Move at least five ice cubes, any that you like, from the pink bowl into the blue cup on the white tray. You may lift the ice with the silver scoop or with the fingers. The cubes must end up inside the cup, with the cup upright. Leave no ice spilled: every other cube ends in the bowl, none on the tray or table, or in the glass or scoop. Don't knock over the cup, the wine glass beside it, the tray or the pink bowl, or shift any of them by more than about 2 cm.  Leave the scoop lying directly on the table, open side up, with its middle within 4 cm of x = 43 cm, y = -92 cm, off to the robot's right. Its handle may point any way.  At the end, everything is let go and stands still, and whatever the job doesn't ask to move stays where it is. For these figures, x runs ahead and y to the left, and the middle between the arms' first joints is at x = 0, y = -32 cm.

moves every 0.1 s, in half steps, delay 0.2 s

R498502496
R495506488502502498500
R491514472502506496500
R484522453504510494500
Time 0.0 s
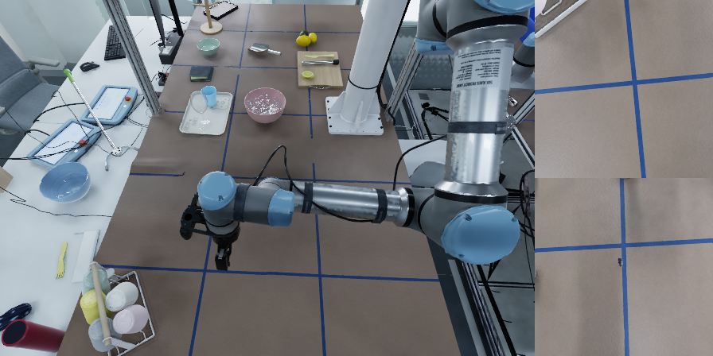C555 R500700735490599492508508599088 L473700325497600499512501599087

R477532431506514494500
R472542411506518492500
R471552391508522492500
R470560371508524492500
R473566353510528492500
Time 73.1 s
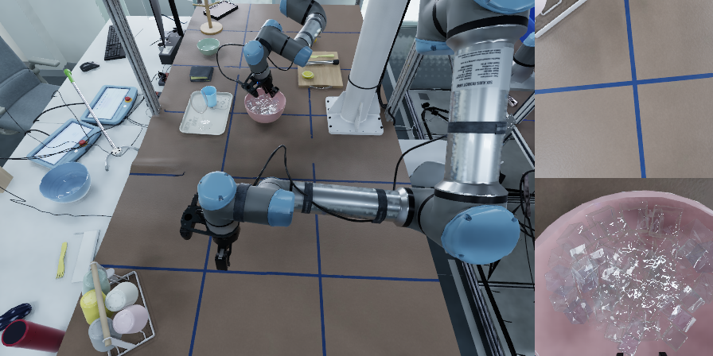C555 R500726531520593531422496563033 L473700325497600499512501599087

R460466542433424489500
R468458543436424495500
R474450543440426499500
R482448541446432502500
R486448537452440504500
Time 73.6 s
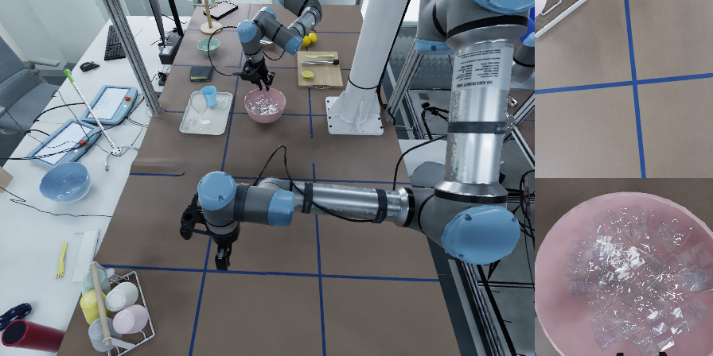C555 R495723537520598505405518526033 L473700325497600499512501599087

R491454530462450504500
R493464522472464503500
R497476514482476503500
R496484508488486503500
R498492504494492502500
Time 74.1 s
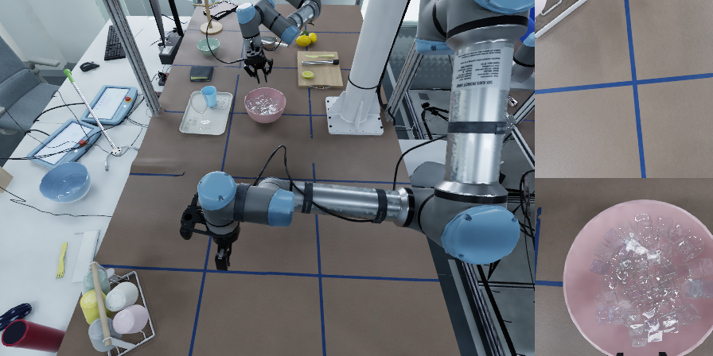C555 R493716542519598490402519496033 L473700325497600499512501599087

R498494502
R498496502
hold
hold
hold
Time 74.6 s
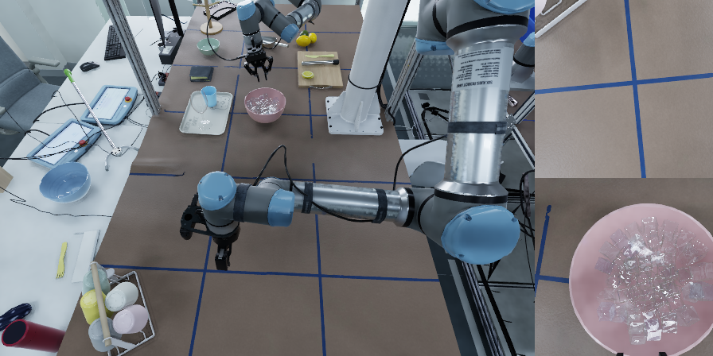C555 R493715543519598488402518492033 L473700325497600499512501599087

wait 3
R502510498
R504520498
R504530496502500500500
R508538496
R508542496504498502500
R508544496
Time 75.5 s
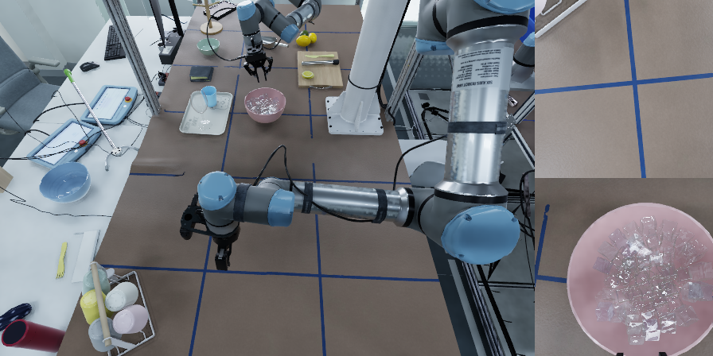C555 R493717542518598488402517492033 L473700325497600499512501599087

R508544496
R510546496
R510544496
R510544496
R510544496
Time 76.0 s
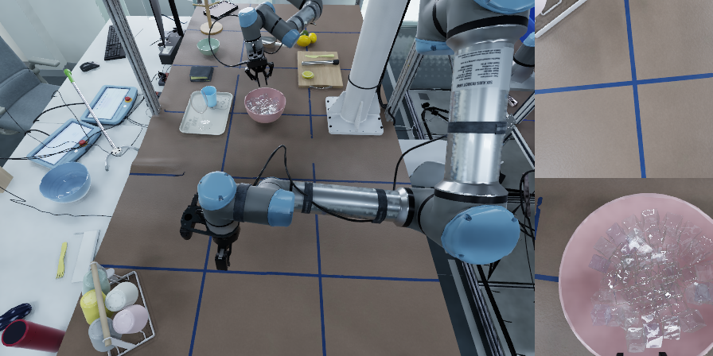C555 R494724542517598490402517491033 L473700325497600499512501599087

R510542498
R510540498
R510540498
R508536498
R508534496
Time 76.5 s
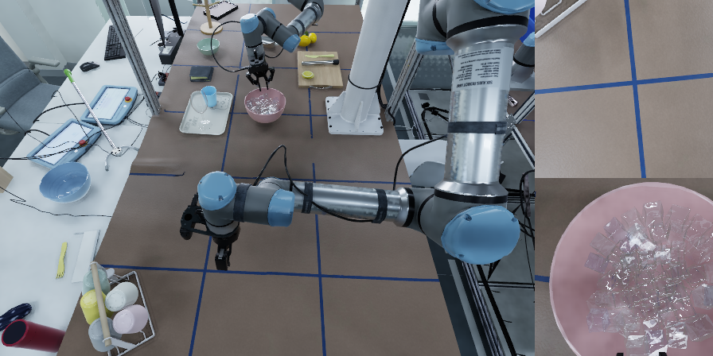C555 R495729541517598490402516491033 L473700325497600499512501599087

R508532496
R508528498
R506524498
R506520498
R506516498
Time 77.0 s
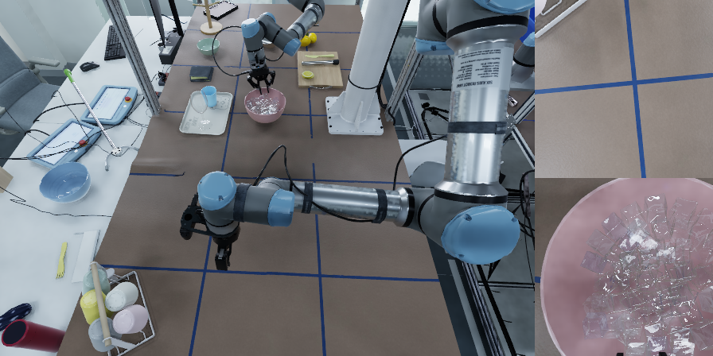C555 R495733541517598490402516491033 L473700325497600499512501599087

R506514500
R504510500502500500467
R504508500502500500467
R504506500502500500467
R504504500
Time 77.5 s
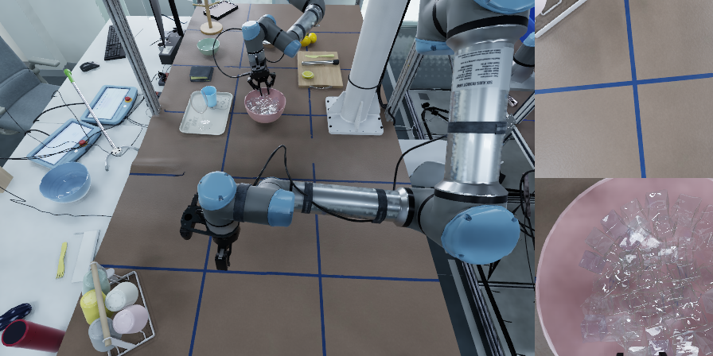C555 R496735541517598490402516491033 L473700325497600499512501599087

R504504498500498500478
R504502498500498498478
R504502498500498498478
hold
hold
hold
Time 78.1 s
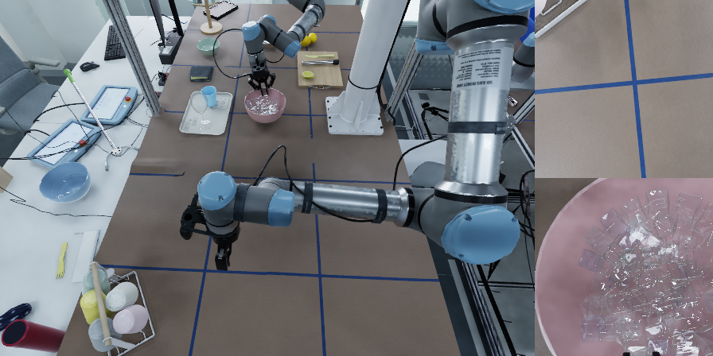C555 R496735541517598491402516491022 L473700325497600499512501599087

hold
R502498500
R502494498
R502486496
R502478496
R502466492
R499458488
R497452484
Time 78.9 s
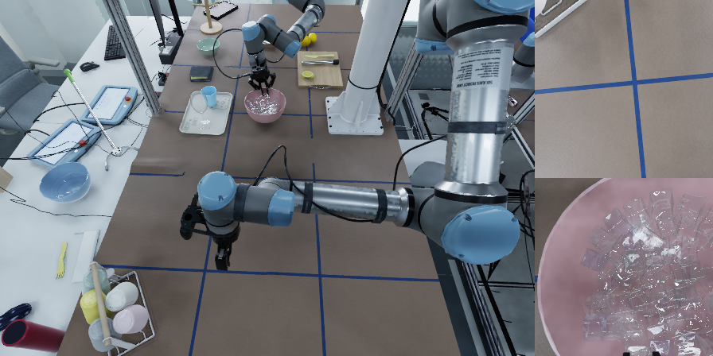C555 R496734541518598491402517491022 L473700325497600499512501599087

R497450482
R497450482
R497456484
R495456484502500508490
R495454484507502514490
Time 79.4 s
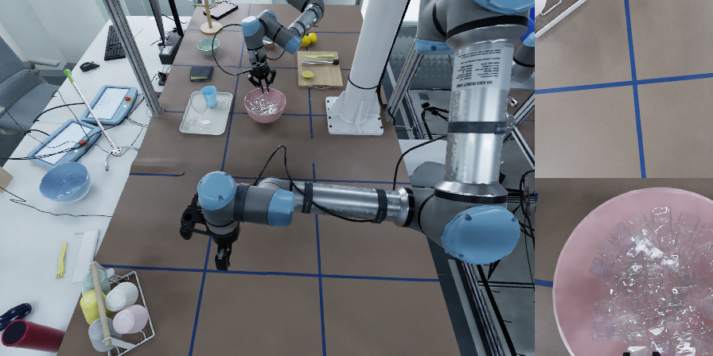C555 R496728539518598491402517491022 L473700325497600499512501599087

R493452484509502520490
R497450484511502522490
R499460486509500518490
R500460490509500518490
R500458494507500516490
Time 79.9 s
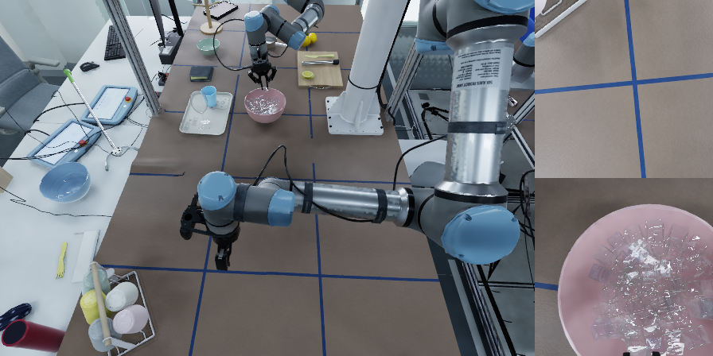C555 R496721537510599495401510492022 L473700325497600499512501599087

R500454496509500516490
R498452498507500516490
R500462498507500512490
R500472498504500508490
R500482496
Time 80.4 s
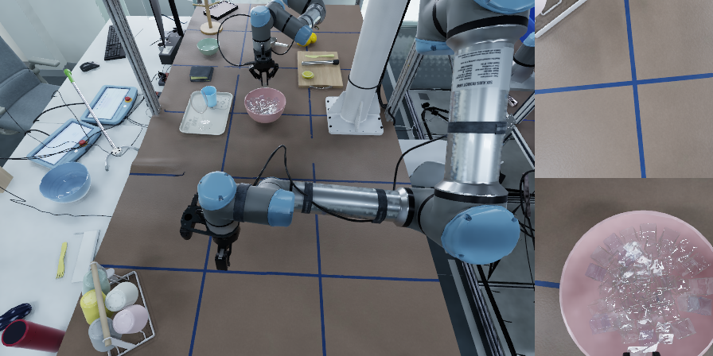C555 R495716536502600499400502493022 L473700325497600499512501599087

R500490496
R500492496
R500494496
R500496498
hold
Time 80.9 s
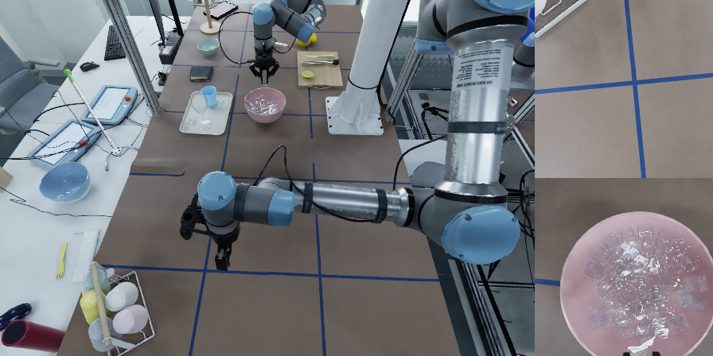C555 R495714536500600501400500493022 L473700325497600499512501599087

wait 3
R492504498
R472510495500494500490
R440520491500486500490
R399530489500478500490
R361538488500470500490
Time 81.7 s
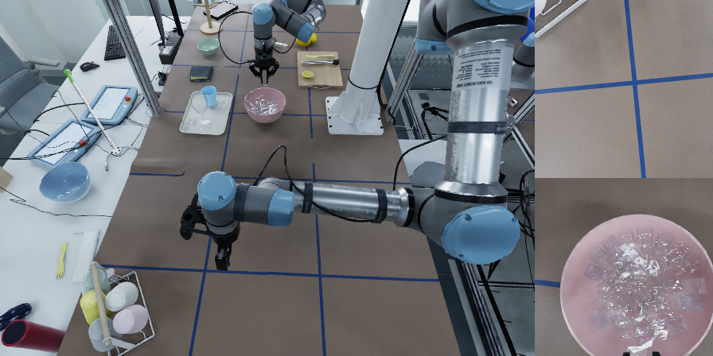C555 R494714535500600500400500491022 L473700325497600499512501599087

R327544492500464500490
R300544499502458500490
R282542512502454500490
R273534524500452500490
R273526538500450500490
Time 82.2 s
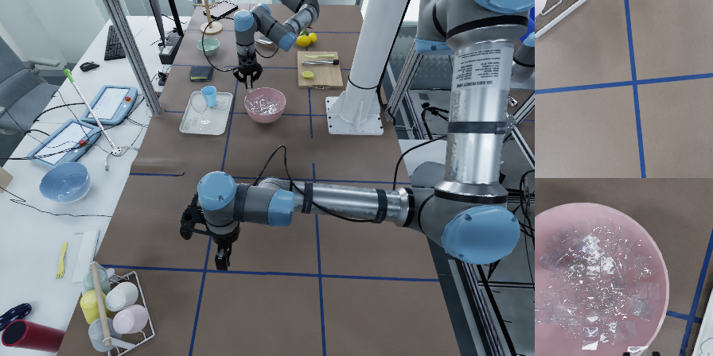C555 R471720534500600501403501474022 L473700325497600499512501599087

R282516552500452500490
R300508559498456500490
R327500562498460500490
R358496558498468500490
R396494547498476500490
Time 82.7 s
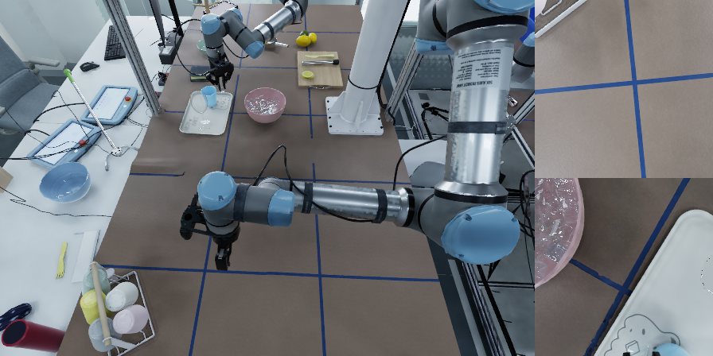C555 R439724540500600501413501451022 L473700325497600499512501599087

R431494533500484500490
R461496520500490500490
R479498513
R488498507
R492498504
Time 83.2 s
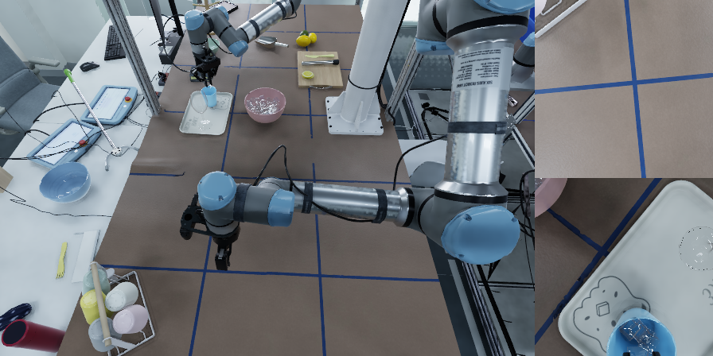C555 R426723545501600500419500442022 L473700325497600499512501599087

R494498504
R496498504
hold
hold
hold
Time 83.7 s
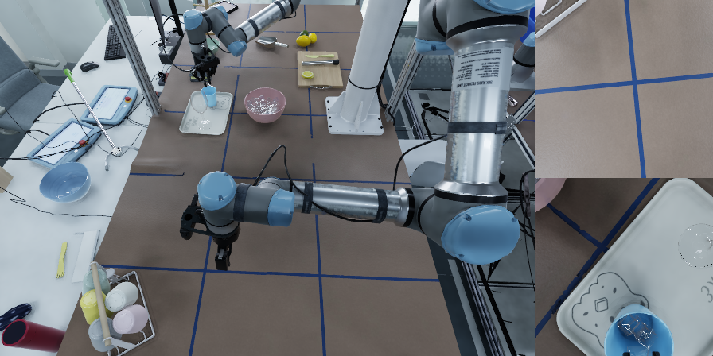C555 R426723545500600500419500441022 L473700325497600499512501599087

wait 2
R498508504
R496514508
R495522512
R495528514
R495530514
R497532512
R498536508
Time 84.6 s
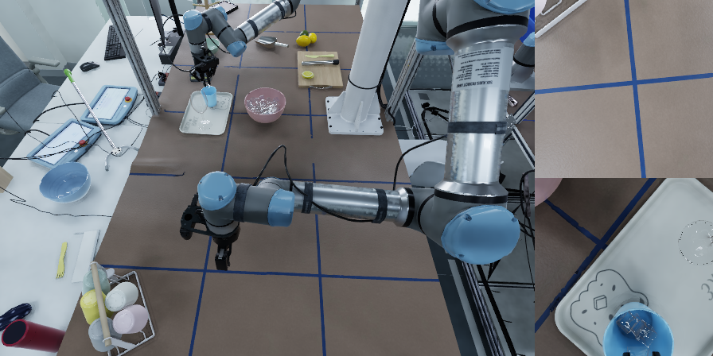C555 R425725546500600500419500441022 L473700325497600499512501599087

R500540506
R502542502
R504540498
R502532496
R502526496
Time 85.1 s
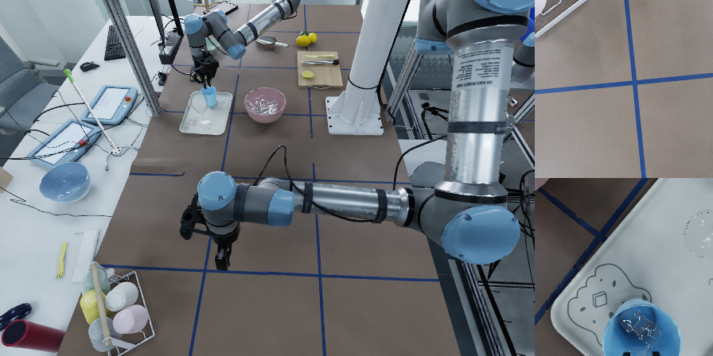C555 R424730548500600500419500442022 L473700325497600499512501599087

R504520496
R504516496
R504510496500500500514
R504508496500500500506
R504504494500500500506
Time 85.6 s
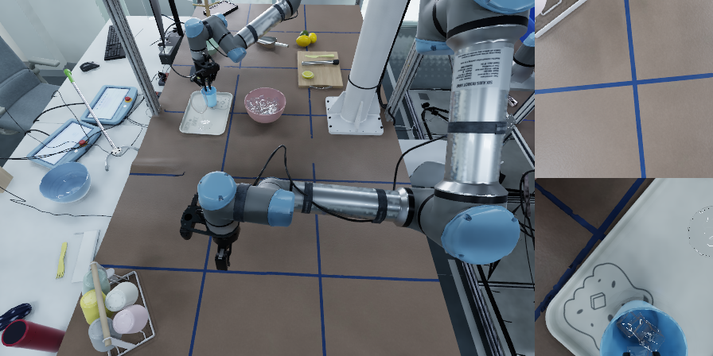C555 R424733548500600500419500442022 L473700325497600499512501599087

R504504496500500500506
R502504496
R502502496
hold
hold
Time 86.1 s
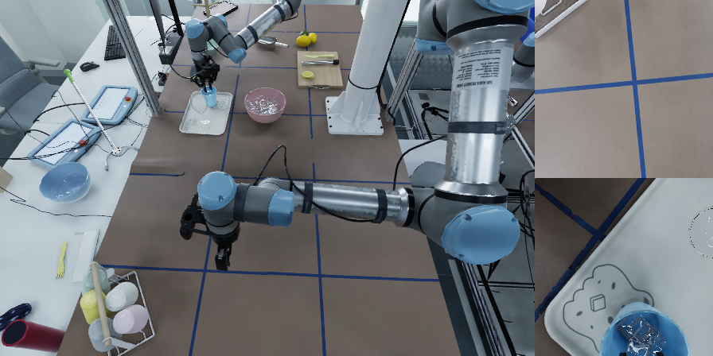C555 R424734548500600500419500442028 L473700325497600499512501599087

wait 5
R500494502
R500488502
R500476502
R498466504
R498460506
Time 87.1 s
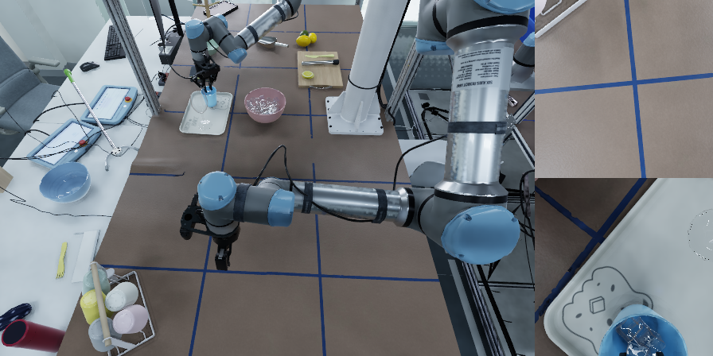C555 R425733547500600500419500442028 L473700325497600499512501599087

R496466506
R498464506500500500506
R498462506500500500506
R498458508500500500506
R498456508500502500506
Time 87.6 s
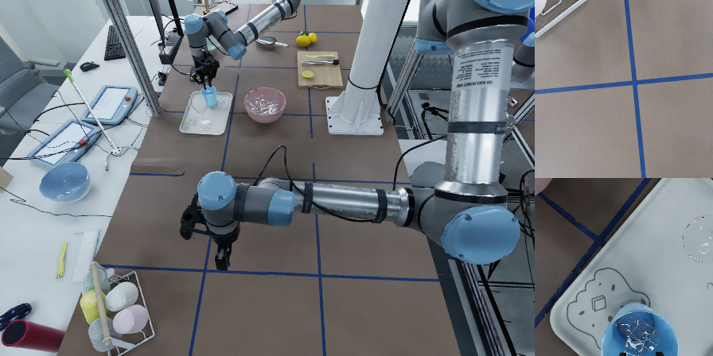C555 R425727547500600500419500441028 L473700325497600499512501599087

R498454508
R498452506
R498452506
R498452506
R498452506
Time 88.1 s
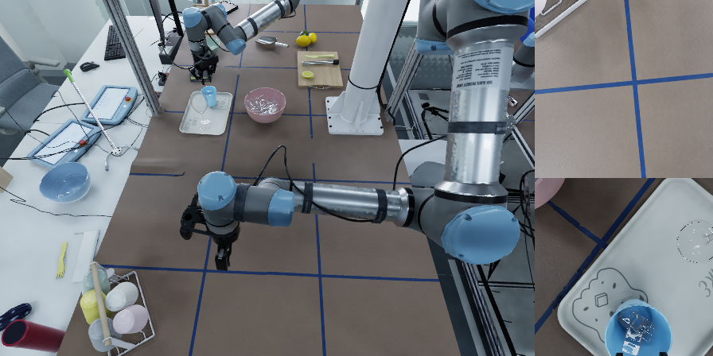C555 R425720547500600500419500442034 L473700325497600499512501599087

R498450506
R498450508
R498450508
R498462506
R498476506
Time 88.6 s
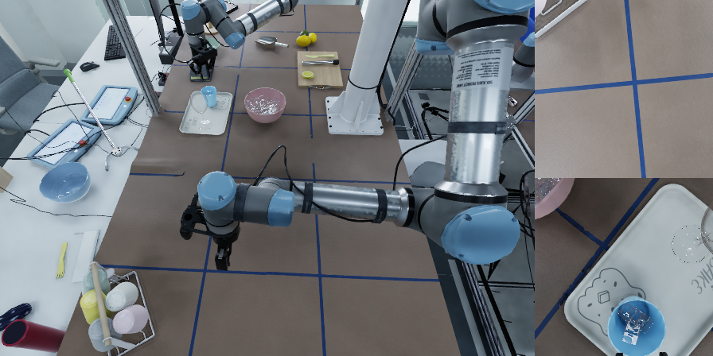C555 R425713547500600500419500442034 L473700325497600499512501599087

R498486506
R498492506
R498496504
R498498504
R498500504
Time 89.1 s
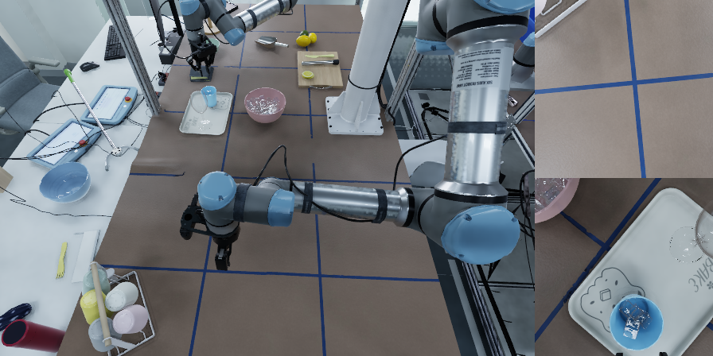C555 R425710547500600500418500442034 L473700325497600499512501599087

R498500504
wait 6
R508506496500498502500
R528522489502494504500
R557542477502490508500
R596564464501484514500
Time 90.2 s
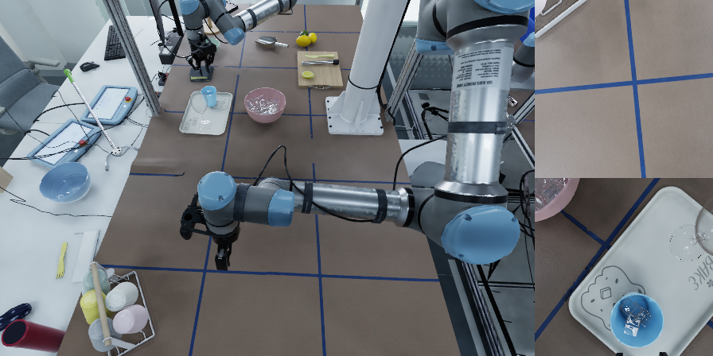C555 R424710548500600500419500442034 L473700325497600499512501599087

R636578454501480520500
R672582450497478524500
R700576449495476528500
R720562452491476528500
R726540460487478529500
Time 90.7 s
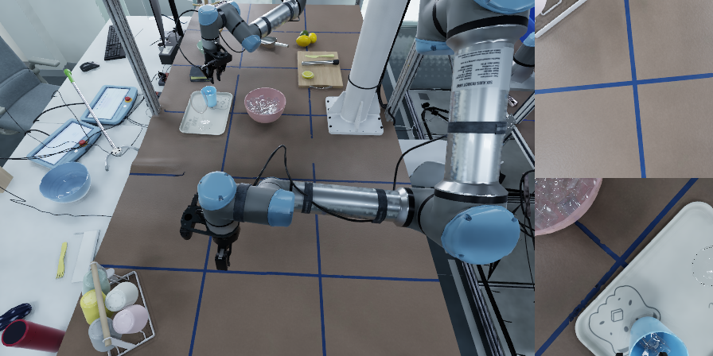C555 R442720542491600500425493435034 L473700325497600499512501599087

R723518468485480529500
R705498477483484525500
R673484484485488521500
R632480490487490517500
R586484494490494510500
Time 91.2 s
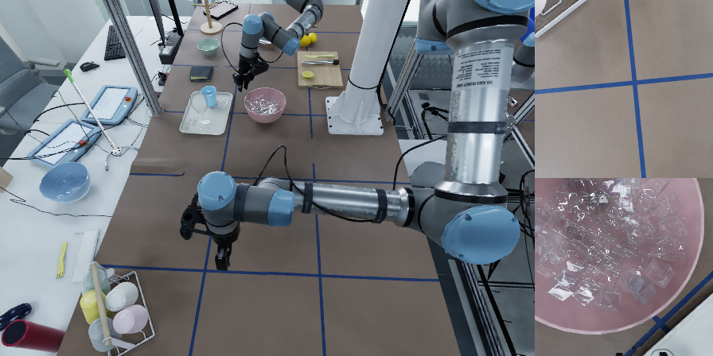C555 R474725537477597492434478428034 L473700325497600499512501599087

R552490496494496506500
R528494497
R514498497
R508498496
R506500496
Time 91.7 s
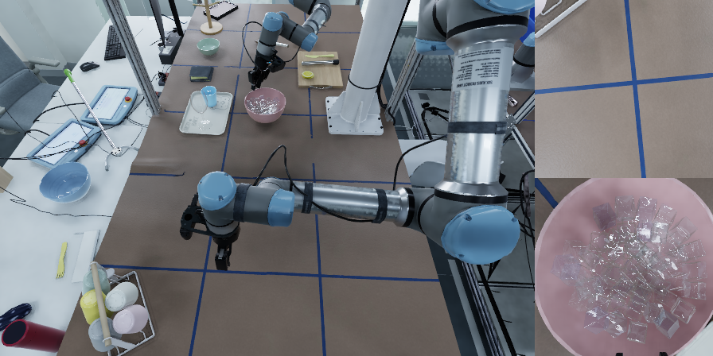C555 R484723537473595488437473427034 L473700325497600499512501599087

R504500496
hold
hold
hold
hold
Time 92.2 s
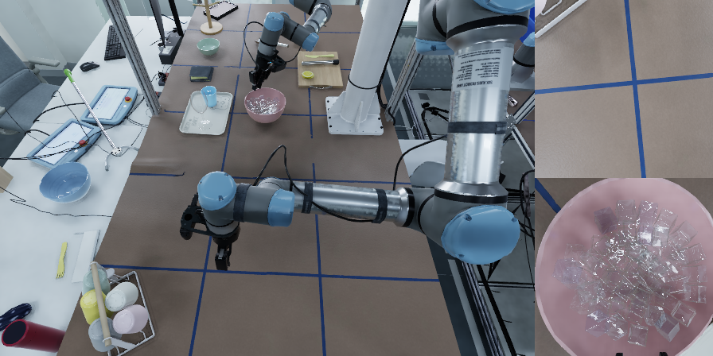C555 R485723536473595488437473427034 L473700325497600499512501599087

hold
R496506500500500498500
R492514500498500494500
R490522498498500492500
R486526499498500492500
R486528497498500494500
R486528497
R488530497
R488532497
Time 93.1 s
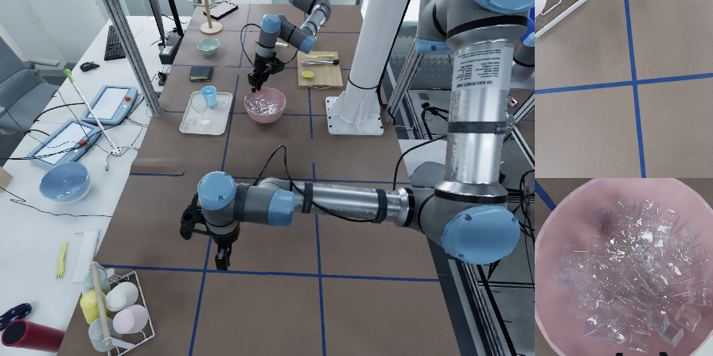C555 R484727536476596487436474428034 L473700325497600499512501599087

R488532497
R490532496
R490530494
R492530494
R494526494
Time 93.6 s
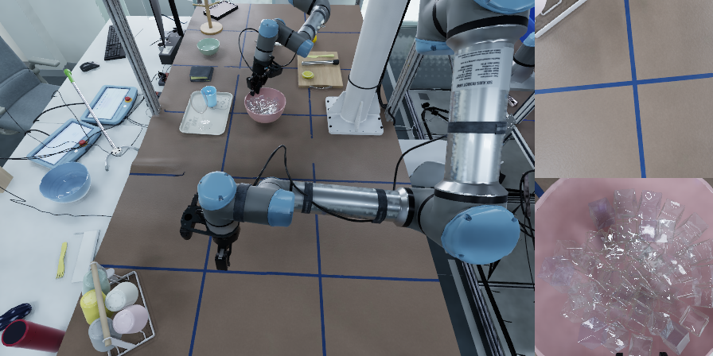C555 R482731536477596486436474428034 L473700325497600499512501599087

R494524496
R496520496
R496516496
R498512498
R498508498
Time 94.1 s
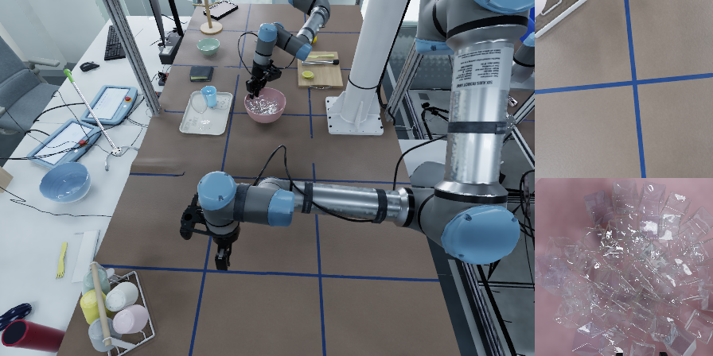C555 R481735535477596486436474428034 L473700325497600499512501599087

R498506498500500500466
R498504498500500500466
R498502498500500500466
hold
R500500498500500500475
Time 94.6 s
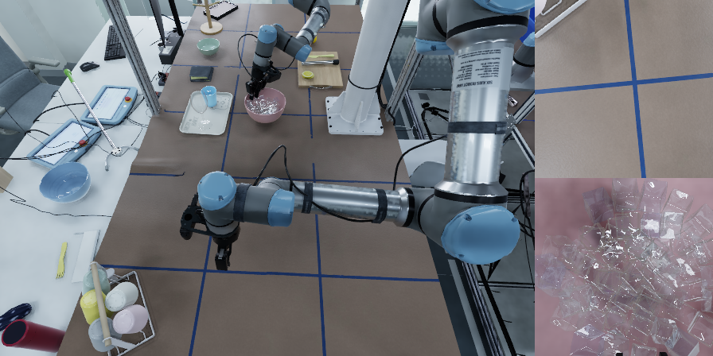C555 R481736535477596486436474428025 L473700325497600499512501599087

R500500500500500500475
R500500500500500500475
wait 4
R502496500
R502492500
R502484498
R504476498
R506468496
R508462494
R510456494
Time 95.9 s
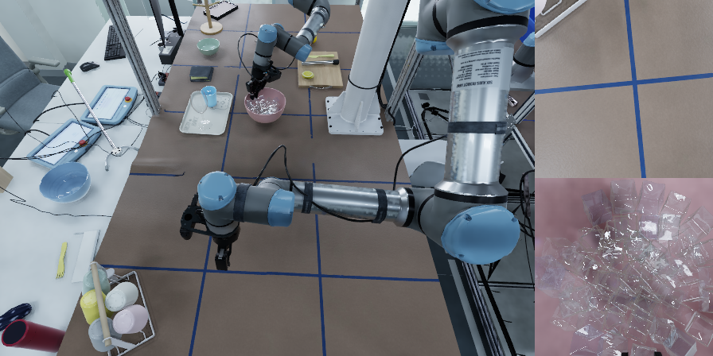C555 R482735535477596486436474428025 L473700325497600499512501599087

R510454492
R510452492
R510458494
R510456494504500492490
R512456493509500486490
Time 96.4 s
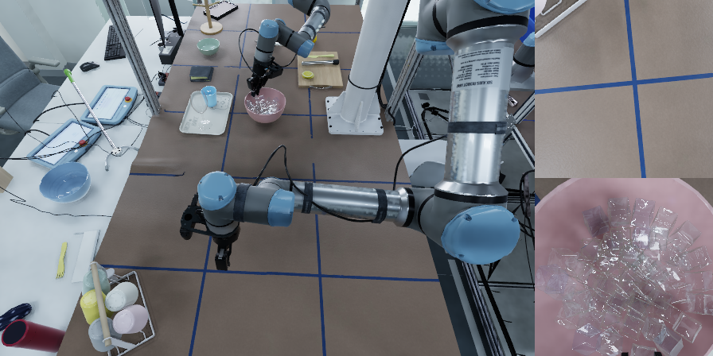C555 R483728533477596486436474428025 L473700325497600499512501599087

R512454493513500479490
R510460494513500479490
R508458498515500475490
R504458500515502473490
R502454502517502471490
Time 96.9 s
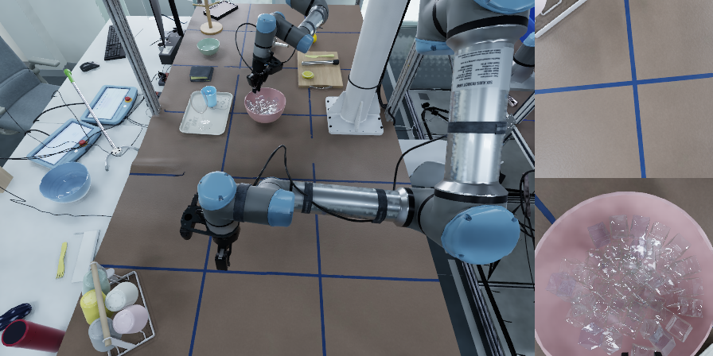C555 R485722532485598491434483427025 L473700325497600499512501599087

R500460502513502477490
R500470504509502484490
R498482504506500490490
R498490504504500496490
R498494502
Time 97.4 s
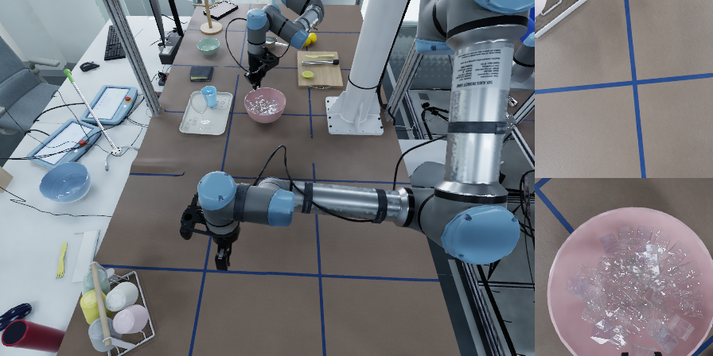C555 R486717532497600498432496426025 L473700325497600499512501599087

R498496502
hold
hold
hold
hold
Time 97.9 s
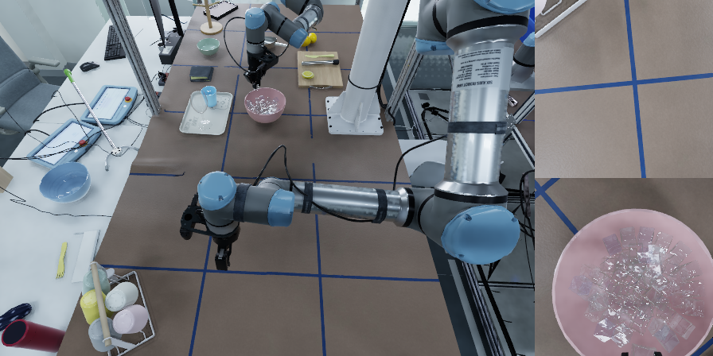C555 R486716532498600499433498426025 L473700325497600499512501599087

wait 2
R492504498
R468510497
R432520497
R390528499502500498490
R350534505
R316536514
R293534527502500496490
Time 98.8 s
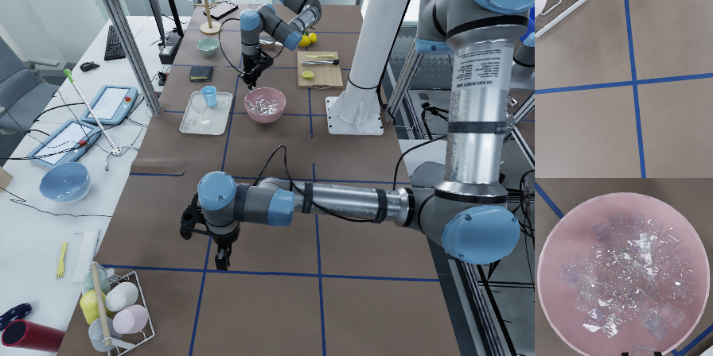C555 R476719532497600499432498426025 L473700325497600499512501599087

R282526542
R282518556
R295508565
R317500568
R349496565
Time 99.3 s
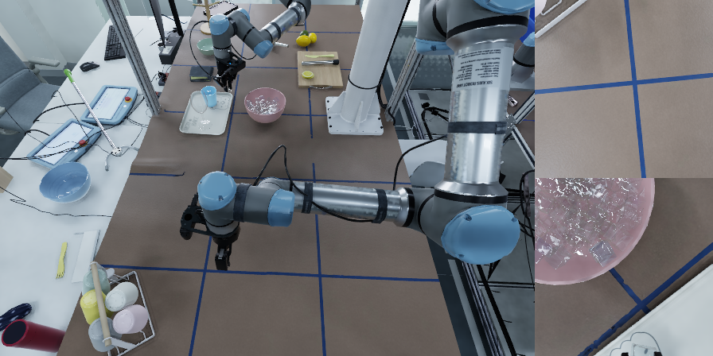C555 R445724537499600500432500426025 L473700325497600499512501599087

R388494551
R428494535
R459496520
R480496509
R490498504
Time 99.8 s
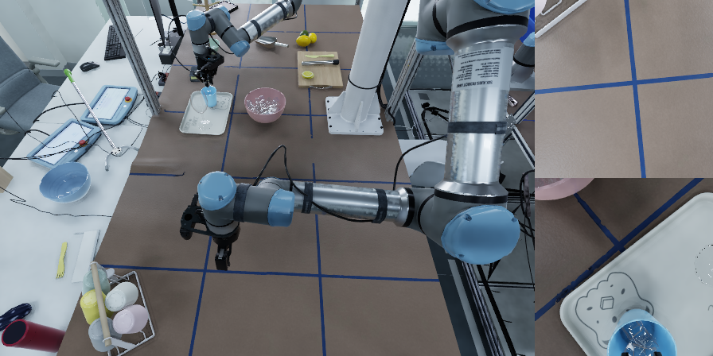C555 R426723545499600500432500426025 L473700325497600499512501599087

hold
hold
hold
R504500498
R504500498
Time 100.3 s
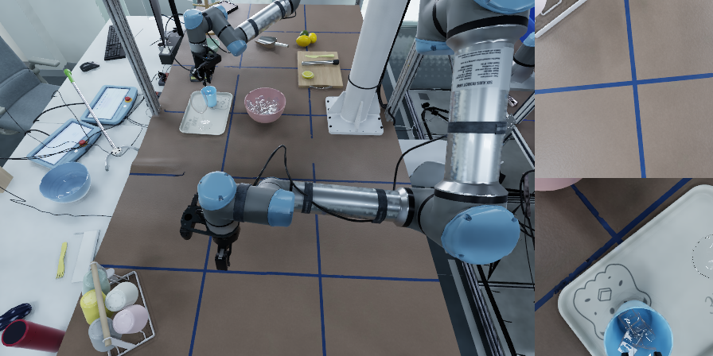C555 R425723546499600500433500426025 L473700325497600499512501599087

R504500498
R504502498
R504504500
R504504502
R502506502
R502504502
hold
